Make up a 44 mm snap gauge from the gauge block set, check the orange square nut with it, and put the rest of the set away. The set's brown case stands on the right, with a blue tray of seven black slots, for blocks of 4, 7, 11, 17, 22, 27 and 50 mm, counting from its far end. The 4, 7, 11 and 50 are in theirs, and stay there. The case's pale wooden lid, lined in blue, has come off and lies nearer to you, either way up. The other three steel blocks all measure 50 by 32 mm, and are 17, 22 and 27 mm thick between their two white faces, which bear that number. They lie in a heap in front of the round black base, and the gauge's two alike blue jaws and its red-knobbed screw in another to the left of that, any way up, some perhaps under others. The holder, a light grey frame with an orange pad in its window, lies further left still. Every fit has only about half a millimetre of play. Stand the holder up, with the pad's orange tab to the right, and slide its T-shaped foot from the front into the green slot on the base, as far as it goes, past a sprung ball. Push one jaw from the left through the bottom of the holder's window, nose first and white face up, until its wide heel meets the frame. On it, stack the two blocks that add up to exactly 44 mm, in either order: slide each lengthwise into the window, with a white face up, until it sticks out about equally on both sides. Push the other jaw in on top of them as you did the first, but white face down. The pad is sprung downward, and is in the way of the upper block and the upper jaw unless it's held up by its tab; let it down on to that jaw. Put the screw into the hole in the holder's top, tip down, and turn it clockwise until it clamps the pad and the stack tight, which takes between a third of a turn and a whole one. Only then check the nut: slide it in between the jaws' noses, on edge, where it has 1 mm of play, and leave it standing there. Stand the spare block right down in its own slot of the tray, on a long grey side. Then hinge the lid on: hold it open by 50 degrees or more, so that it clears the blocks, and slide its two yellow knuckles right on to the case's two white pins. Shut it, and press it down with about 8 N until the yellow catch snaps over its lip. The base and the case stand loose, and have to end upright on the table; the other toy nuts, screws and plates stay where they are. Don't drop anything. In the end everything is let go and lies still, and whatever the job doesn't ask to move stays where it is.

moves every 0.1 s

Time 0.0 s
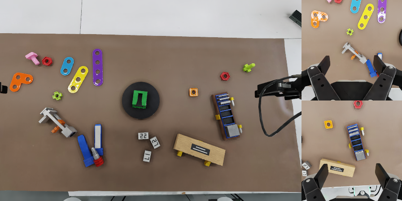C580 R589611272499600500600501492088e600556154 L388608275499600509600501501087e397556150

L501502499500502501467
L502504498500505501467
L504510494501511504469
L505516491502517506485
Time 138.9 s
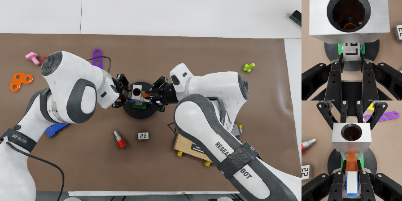C580 R497653280433574506510501599021e586565174 L480665282542591495486501401033e419568176

L515507497
L515507497
L514508497
L514507497
L514507497
L514507497
L513507497
L513507497
L513507497
L513507498
L513507498
L510505498
L507503498
L507502498
L507502498
L509504498
L511505498
L512506498
L512506498
L512506498
L512506498
L511506498
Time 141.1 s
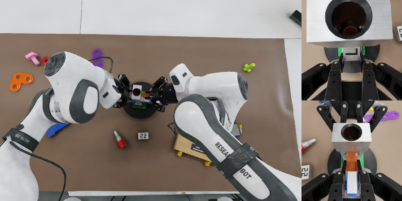C580 R496653280433574507511501599021e586565174 L481666282542591495486501401033e420569176

L510505498
L506503498
hold
L495501499
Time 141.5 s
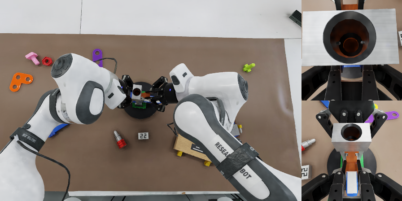C580 R496653280434574507511500599021e586565174 L484666282542591495487501401033e421569177

L495501499
L495501499
L495501499
L495501499
L495501499
L495501499
L495501499
L495501499
L495501499
L495501499
L495501499
L495501499
L495501499
L495501499
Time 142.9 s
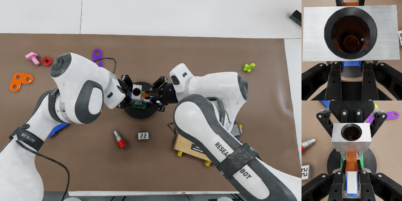C580 R496653280434574507511500599021e586565174 L484666282542591495487500401033e421569177

L495501499
L495501499
L495501499
L496501499
L496501499
L496501499
L496501499
L496501499
L496501499
L496501499
L497500499500500500535
L499500499500500500535
L499499499500500500535
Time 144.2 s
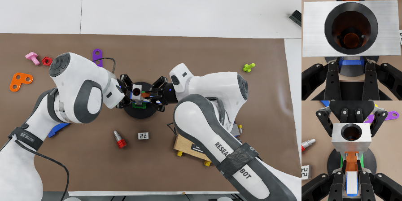C580 R496653280433574507511500599021e586565174 L483667282542591495487500401047e420569177

L501499499501500500526
L502496499501500500514
L502494499
L499488499
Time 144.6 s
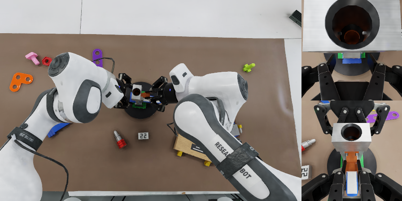C580 R496653280433574507511500599021e586565174 L482667282542591495488500401067e420569177

L497482499
L489476497501499500500
L482471495
L469471489501496501500
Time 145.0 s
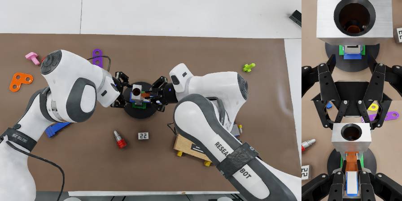C580 R496653280433574507511500599021e586565174 L479663283543590495489500401067e418568176

L458475483501494501500
L444484472500491502500
L434492463500488502500
L425499457501486502500
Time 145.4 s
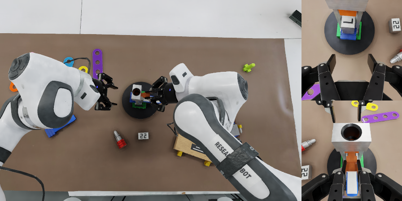C580 R496653280433574507511500599021e586565174 L462660280542591498499498400067e412563169

L421504454502484502500
L420507451502483502500
L420508450503483502500
L421507451503483502500
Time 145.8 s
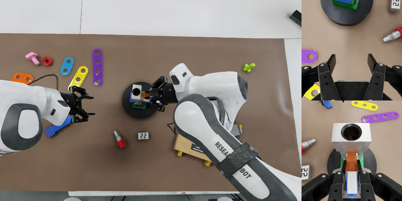C580 R496653280433574507511501599021e586565174 L437664269540591504516497401067e401558156

L422507452503483501500
L423506454503483501500
L423506455504483501500
L424507456504483501500
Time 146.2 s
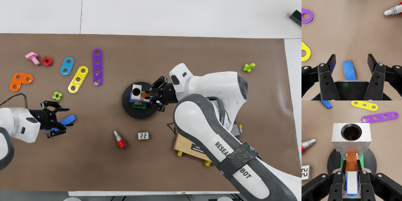C580 R496653280433574507511501599021e586565174 L411669257538592511534497406067e393556143

L425507457504483500500
L432509461504485500500
L438510466504486500500
L452513473504490501500
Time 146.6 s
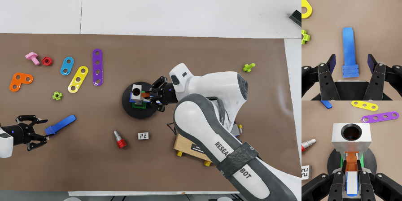C580 R496653280433574507511501599021e586565174 L389673246537591518551496414067e388556134

L463515479504493501500
L477515487504496502500
L487514493504498502500
L495510498504500502500
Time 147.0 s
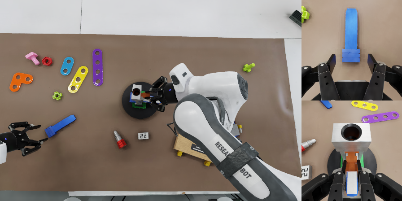C580 R496653280433574507511501599021e586565174 L381679241536591521556496418067e387556132

L500508501504501502500
L501505503504502501500
L502503504504502501500
L502502505504502501500
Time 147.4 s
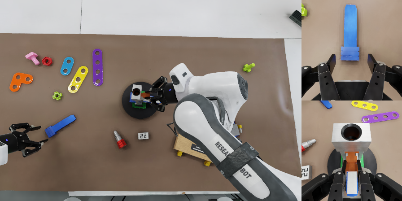C580 R496653280433574507511501599021e586565174 L380680241535591521556497417067e386556132

L502501506504501501500
L503501506504501501500
L503501506504501501500
L503501504503501500500
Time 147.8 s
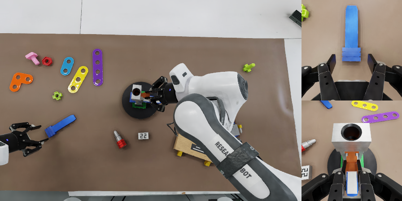C580 R496653280433574507511501599021e586565174 L380680241535591523556499417067e386556132

L502501502
hold
hold
hold
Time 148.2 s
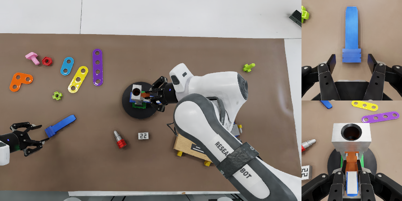C580 R496653280433574507511501599021e586565174 L381680242535591524555500417067e386556132

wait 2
L501501501
L501503501
L502508501
L502513501
L502518502
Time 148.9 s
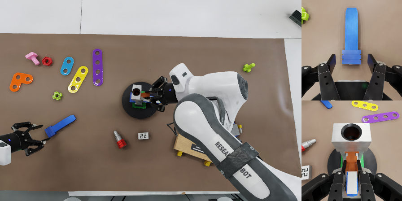C580 R496653280433574506510501599021e586565174 L382682242536590525556501417067e386556133

L501521502
L501520502
L500518502
L500513502
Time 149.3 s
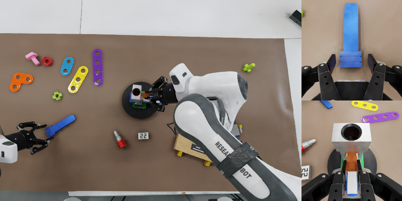C580 R496653280433574506510501599021e586565174 L383687242536590524556500417067e387556138

L499509502
L499505502
L499503502
L499501502
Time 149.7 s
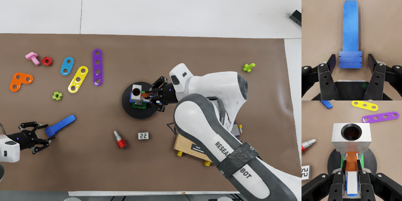C580 R496653280433574506510501599021e586565174 L383688242535590524556500417067e387556140

L499501502
L499501502
L499501502
L499501502
L499501502
L498501502
L498500503
L499499503
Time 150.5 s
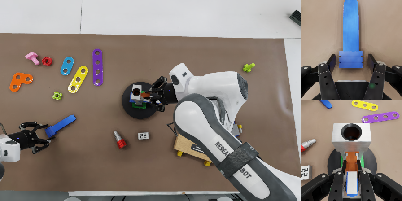C580 R496653280433574506510501599021e586565174 L382689243535591524555500417067e387556140

L499499502
hold
hold
L501500499500500500460
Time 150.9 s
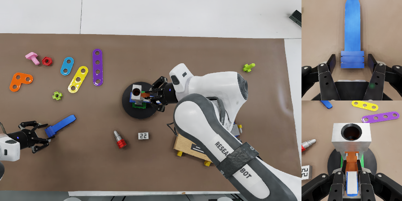C580 R496653280433574506510501599021e586565174 L382689243535591524555501417066e387556141

L501500499500500500460
L501500499500500500460
L501500499500500500460
L501500499500500500460
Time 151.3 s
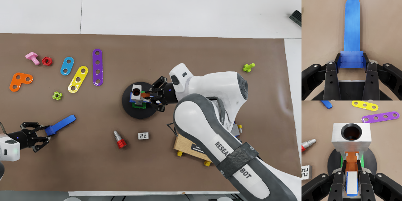C580 R496653280433574506510501599021e586565174 L382688243535591524555501417046e387556141

L501500499500500500460
L501500499500500500460
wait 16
L501497499
L501495499
L501488499
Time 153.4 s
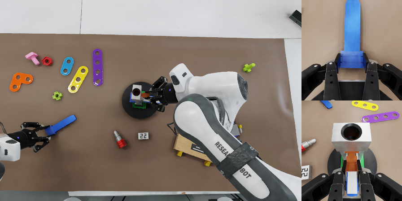C580 R496653280433574506510501599021e586565174 L382688243535591524555501417046e388556141

L500481499
L504471503500501500490
L508462506500503500490
L518454515500506499490
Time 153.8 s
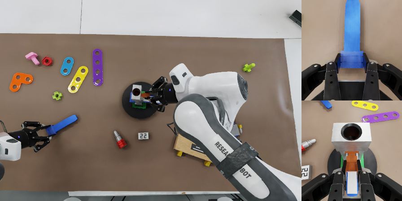C580 R496653280433574506510501599021e586565174 L386685244535591522553500415046e388556139

L526449523500509500490
L538450533500514500490
L547453541499517501490
L556458548499520502490
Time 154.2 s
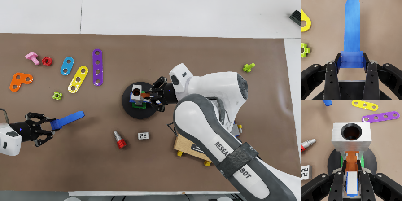C580 R496653280433574506510501599021e586565174 L399672252539590518540501408046e389556138

L561463555498522503490
L562469560497523504490
L564473565497524504490
L563476566498524503490
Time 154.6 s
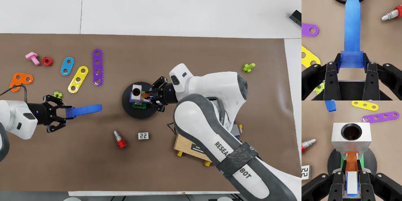C580 R496653280433574506510501599021e586565174 L421661265541591508518501402046e395556149

L564477566498524501490
L560483560499521500490
L557487554499519499490
L549494543499514499490
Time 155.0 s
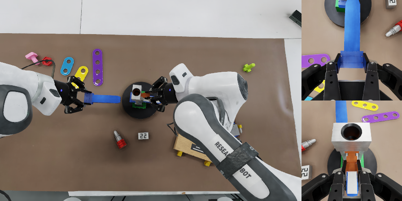C580 R496653280433574506510501599021e586565174 L440657279541591499497500400046e405560164

L542498534499511499490
L531501524500507499490
L523503516500505498490
L514501510500503498490
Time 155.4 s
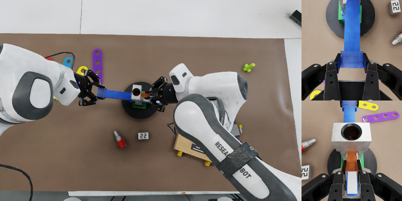C580 R496653280433574506510501599021e586565174 L451659284541591496490500400046e410564172

L508499509
L503496509
L501494510
L501494510
L500494510
L500494510
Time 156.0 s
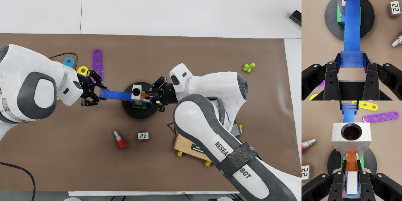C580 R496653280433574507510501599021e586565174 L453660284541591495489499401046e411565173

L500494510
L499495509
L498498507
L497500503
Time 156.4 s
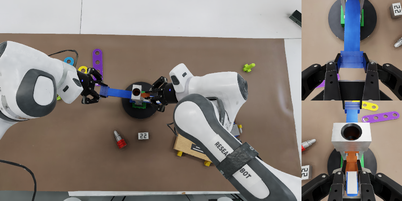C580 R496653280433574507510501599021e586565174 L453658286542591496489501401046e411565174

L497500501
L498500499
hold
hold
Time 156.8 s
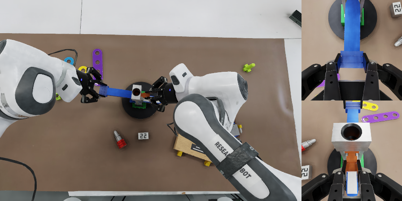C580 R496653280433574507510501599021e586565174 L453659286542591495489500401046e411566174

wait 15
L503499499
L506500498
L507500498
L510500498
L511501499500498500490
L510501499
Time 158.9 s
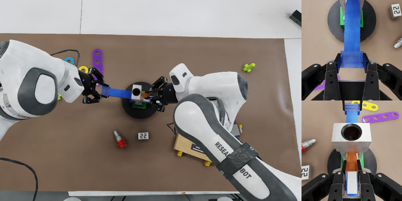C580 R496653280433574507510501599021e586565174 L455659286542590495488500401046e412566174

L511501500
L511502500500497501490
L510502501500497501490
L511502501500497501490
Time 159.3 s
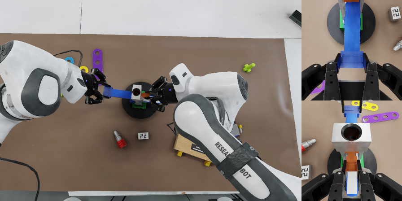C580 R496653280433574507510501599021e586565174 L457659285543590494488500401046e412566174

L511502501501497501490
L512502501
L513502500
L513503500
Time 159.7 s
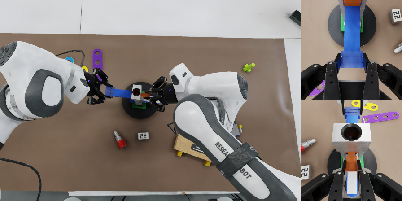C580 R496653280433574507510501599021e586565174 L459658285543590495489500401046e413566174

L512503499
L513503499
L513503498
L512503499
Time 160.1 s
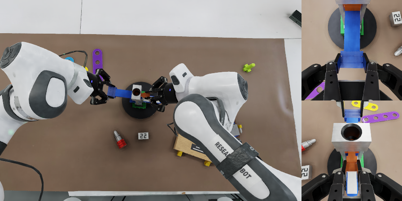C580 R496653280433574507510501599021e586565174 L462658285543590496489500401046e413566174

L512504499
L513504499
L512504499
L513504499
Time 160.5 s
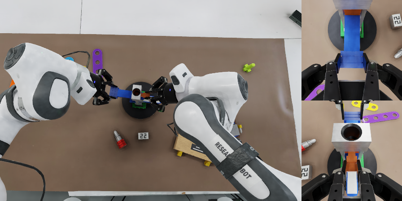C580 R496653280433574507510501599021e586565174 L464658284543590496489500401046e414566174

L514504499
L513504499
L514504499
L514505499
